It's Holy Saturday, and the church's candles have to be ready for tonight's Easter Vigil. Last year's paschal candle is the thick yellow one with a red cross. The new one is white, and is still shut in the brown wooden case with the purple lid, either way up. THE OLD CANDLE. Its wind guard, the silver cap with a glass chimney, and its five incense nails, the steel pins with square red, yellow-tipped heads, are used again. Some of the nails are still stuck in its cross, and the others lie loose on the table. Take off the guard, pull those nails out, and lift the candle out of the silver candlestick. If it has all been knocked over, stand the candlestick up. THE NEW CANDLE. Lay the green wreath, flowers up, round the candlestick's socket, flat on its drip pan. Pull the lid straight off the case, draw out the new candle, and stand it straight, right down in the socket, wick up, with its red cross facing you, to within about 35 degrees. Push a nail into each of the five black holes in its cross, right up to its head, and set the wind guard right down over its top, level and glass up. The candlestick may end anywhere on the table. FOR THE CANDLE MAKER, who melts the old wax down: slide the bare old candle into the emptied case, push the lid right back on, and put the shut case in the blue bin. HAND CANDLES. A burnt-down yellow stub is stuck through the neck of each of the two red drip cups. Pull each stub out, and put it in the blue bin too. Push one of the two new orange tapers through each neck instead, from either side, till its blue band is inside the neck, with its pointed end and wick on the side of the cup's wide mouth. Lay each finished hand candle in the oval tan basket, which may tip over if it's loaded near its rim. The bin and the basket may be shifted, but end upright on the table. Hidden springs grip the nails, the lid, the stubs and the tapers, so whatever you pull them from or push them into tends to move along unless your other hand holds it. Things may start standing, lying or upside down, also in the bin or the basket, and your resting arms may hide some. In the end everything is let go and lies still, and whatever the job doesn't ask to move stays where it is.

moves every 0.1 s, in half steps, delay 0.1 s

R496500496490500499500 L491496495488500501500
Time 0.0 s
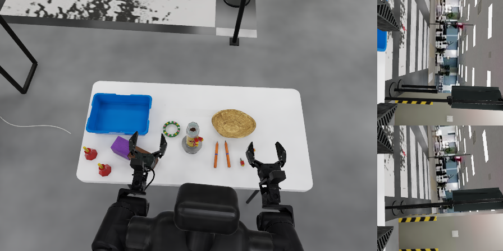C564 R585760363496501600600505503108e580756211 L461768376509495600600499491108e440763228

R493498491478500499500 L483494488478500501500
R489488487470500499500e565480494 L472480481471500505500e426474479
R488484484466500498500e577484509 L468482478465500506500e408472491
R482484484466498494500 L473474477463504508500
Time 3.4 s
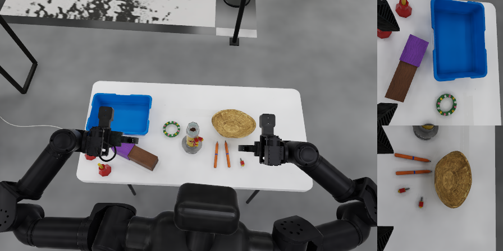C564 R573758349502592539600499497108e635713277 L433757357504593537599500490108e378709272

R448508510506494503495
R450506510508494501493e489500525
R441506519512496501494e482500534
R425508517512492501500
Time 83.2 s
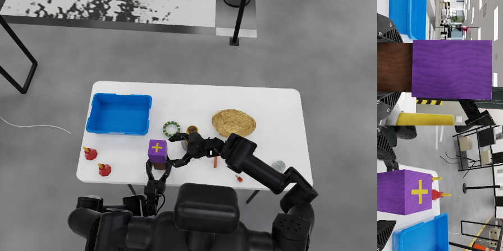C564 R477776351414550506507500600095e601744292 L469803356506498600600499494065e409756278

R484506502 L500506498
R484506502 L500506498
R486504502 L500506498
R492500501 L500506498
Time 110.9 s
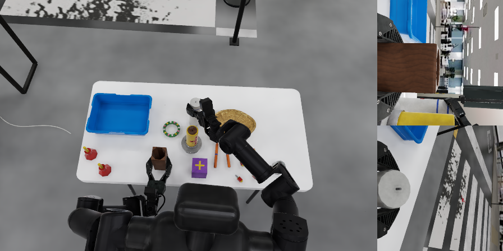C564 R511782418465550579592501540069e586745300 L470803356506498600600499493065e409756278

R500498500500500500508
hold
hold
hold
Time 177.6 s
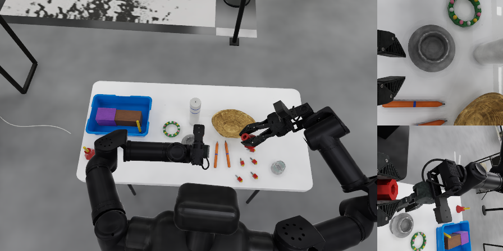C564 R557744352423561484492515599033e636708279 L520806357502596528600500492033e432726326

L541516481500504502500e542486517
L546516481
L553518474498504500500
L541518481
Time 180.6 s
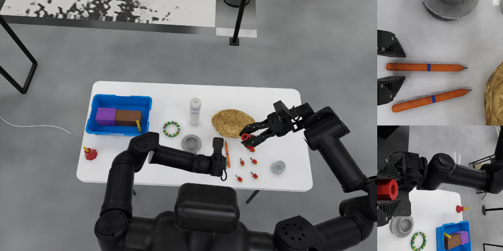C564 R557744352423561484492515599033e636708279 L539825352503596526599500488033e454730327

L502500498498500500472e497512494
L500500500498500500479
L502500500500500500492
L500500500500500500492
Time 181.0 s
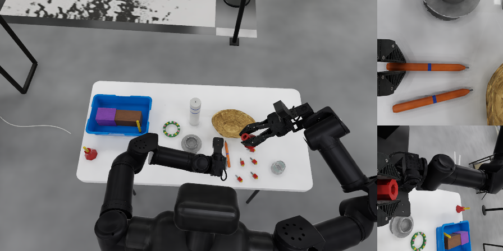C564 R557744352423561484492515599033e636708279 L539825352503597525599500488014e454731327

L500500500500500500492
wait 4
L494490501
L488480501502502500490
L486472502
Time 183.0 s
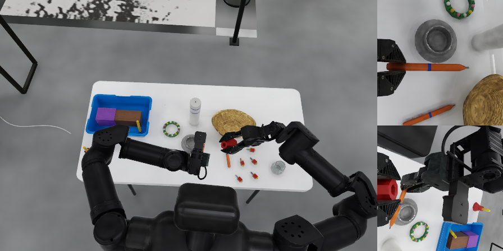C564 R539765354435576503483482597033e633715280 L518801353510593536598498478014e424716327

R447554490521490490490 L424500499508508497490
R465534490511494495490 L456498497504504498490
R465536488511494495490 L460502497504504498490
R458548497521494490490 L454504501508508497490
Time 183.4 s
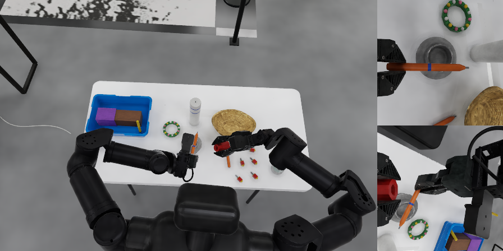C564 R533773354440579511478471593033e631719282 L507800353514590541597497474014e413713322

R449554488519492490490 L442512499506506499490
R447554488519492490490e475542511 L468484494
R447556492521492490490e471544511 L488456497
R447550486517490492490 L500446500
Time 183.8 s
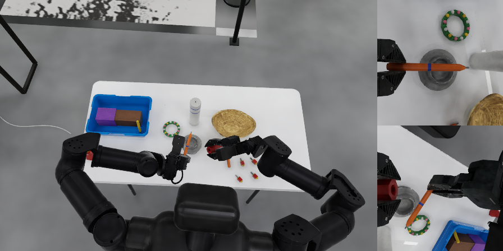C564 R523784354445581522471458586032e627724284 L499798353515589542596497472014e405710317

R453550488517492492490 L478460495500506504490
R450550494521492490490 L455470487497510510490e468456480
R455546487515492492490 L440478483497514512490e461456471
R463536488511494495490 L434488478494516513490
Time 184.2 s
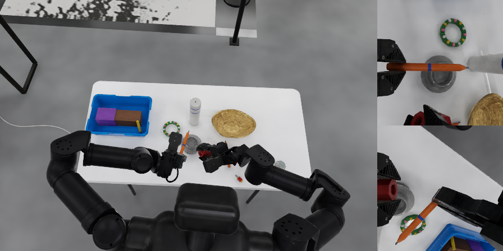C564 R515793353449581529463449578032e621730286 L491792350513591540594502465014e399704314

R478526497508498497490 L438494479494514513490
R478524495508498497490 L442492477492516513490
R478524497509498495490 L439492471490520515490
R479524493506496497490 L444492477492518513490
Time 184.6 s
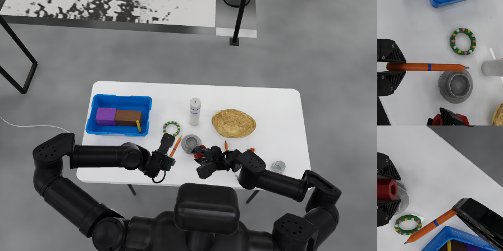C564 R511798354452580535460445573032e618733287 L478791345507594533588510453014e393699308

R487512494 L457490469490520513490
R495506495 L463490457486526515490
R496500498 L483488456484530514490
R496500498 L503490456484530514490
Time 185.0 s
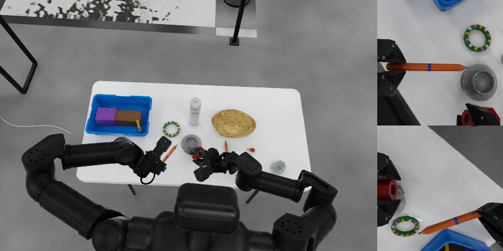C564 R510799353452580535459444572032e617734288 L470789336503597523577513437014e392695307

R496500498 L523490460487528511490
R496500498 L528492467489522507490
R496500498 L527494475490518503490
L520496480492514503490
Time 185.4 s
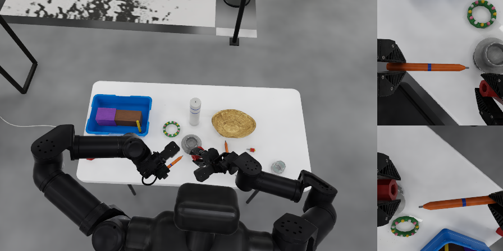C564 R509799353452580535459444572032e617735288 L475788328500599514564510424014e398691313

L519496494496508502490e525482523
L518500502
L515502506500502502490
L514502502
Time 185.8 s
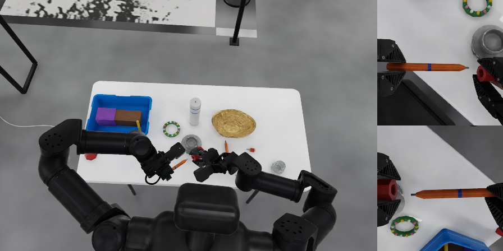C564 R509799353451580535459444572032e617735288 L478788328500599512560510421014e403689317

L514502502498502500490
L516502502496502500490
L514502504
L508500501
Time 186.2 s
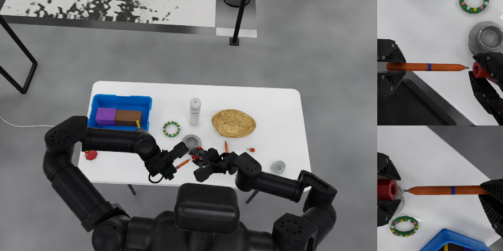C564 R509799353451580535459444572032e617735288 L481788329499599511559509420014e406688320

hold
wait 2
L506500501
L511500505
L509500505
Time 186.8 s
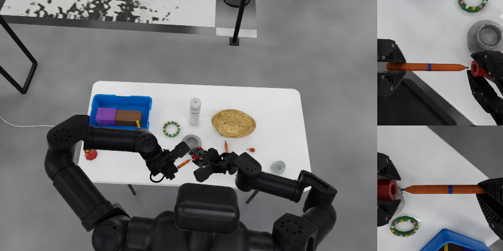C564 R509799353451580535459444572032e617735288 L482788329499599510559509420014e407688321

L509500505
L513500506
L512500503500498502490
L509502505
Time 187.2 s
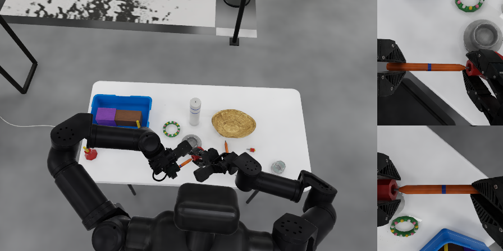C564 R509799353451580535459444572032e617735288 L484788330499599510560509420014e410688322

L507504507
L509504507
L511502507
L511502507
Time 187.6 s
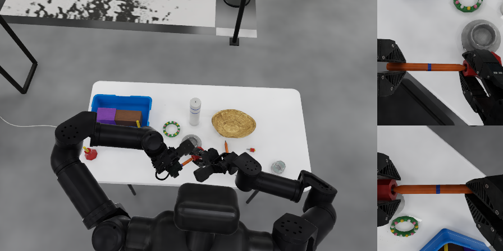C564 R509799353451580535459444572032e617735288 L486789332498599510560509420014e412687324

L511502507
L511504507
L511504509
L509502507
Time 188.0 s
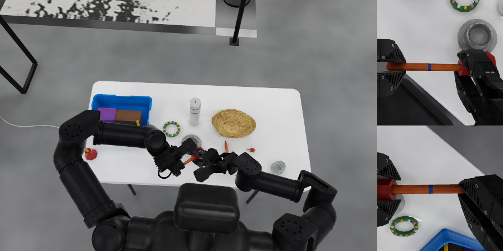C564 R509799353451580535459444572032e617735288 L488789333498599510560509420014e414687325

L509502507
L511504507
L511504507
L511502507
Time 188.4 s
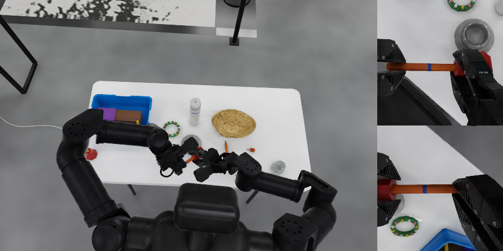C564 R510800353452580535459444572032e617735288 L490790335498599510560509420014e416688326

L511502509
L511502509
L511502509
L513502510
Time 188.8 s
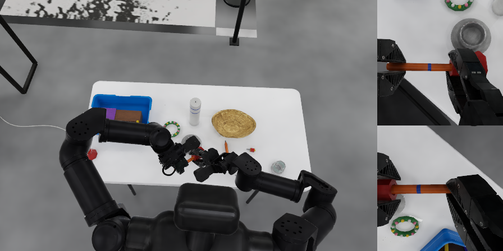C564 R509799353452580535459444572032e617735288 L492790336498599510560509420014e419688327

L511502507
L511502507
L511504509
L511502509
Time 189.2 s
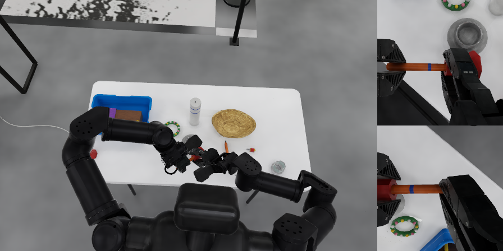C564 R509799353452580535459444572032e617735288 L494791338498599510560509421014e421688329

L511502509
L511502509
L509502507
L511502507
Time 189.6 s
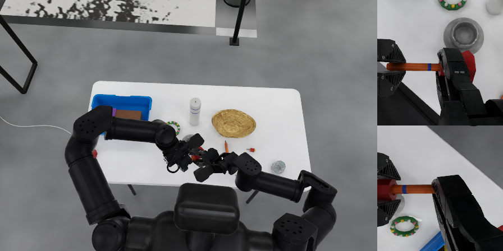C564 R509799353451580535459444572032e617735288 L496791339498599510560509420014e423688330

L513504510
L511502509
L509502509
L511504509
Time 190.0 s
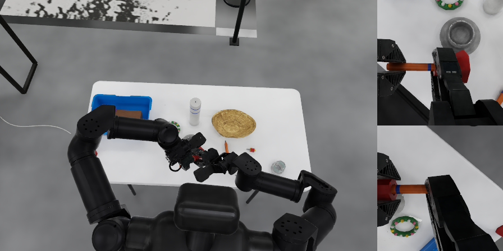C564 R509799353451580535459444572032e617735288 L498792341498599510560509420014e425688330

L511502509
L511502509
L511504509
L509502509
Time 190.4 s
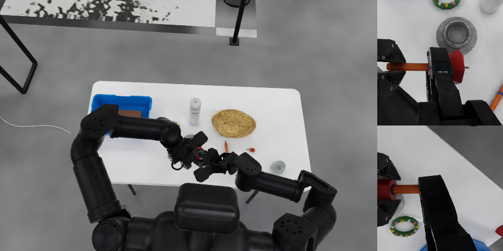C564 R509799353451580535459444572032e617735288 L500793342498599510560509421014e427689331

L509502509
L511504509
L511504509
L505502505
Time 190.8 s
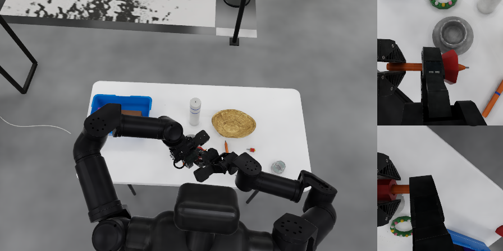C564 R509799353451580535459444572032e617735288 L502793344498599510560509421014e429689332

hold
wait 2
L502500502500500498521
L502500502500500500520
L500500500500500500517
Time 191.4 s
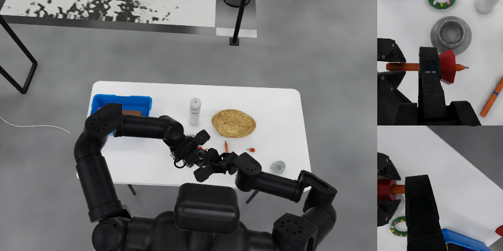C564 R509799353451580535459444572032e617735288 L502793344499599510560509421026e430689332

L498500500500500500508
hold
hold
hold
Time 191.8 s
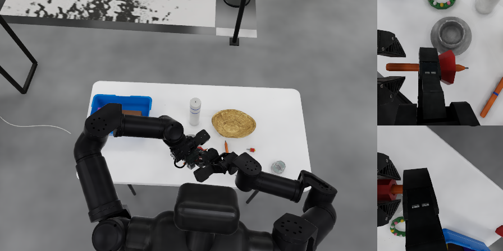C564 R509799353451580535459444572032e617735288 L502793344499599510560509421033e429688332

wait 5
L500476496
L501450494
L492440499
L482444502
R521488512501508494490 L457470503
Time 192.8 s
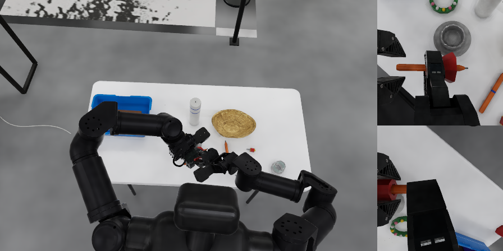C564 R509799353451580535459444572032e617734288 L500783343499600510560509421033e426684330

R542478523501516488490 L439488505
R553468532504520484490 L458500501
R558466537502520484490 L488500499
R554470535502518486490
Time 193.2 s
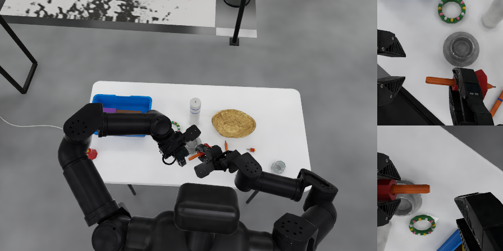C564 R519795358465585540463448577032e617733290 L492782344499599510560509421033e419683327

R553476542503518488490
R555484545503520488490
R559488547502520486490
R555496549501518488490
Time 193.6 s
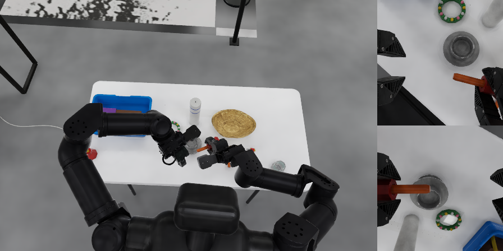C564 R531792366479587545470450581032e616730293 L492782344499599510560509421033e419683327

R554500555503516490490
R554506555501516490490
R554510557501516490490
R552512558503516490490
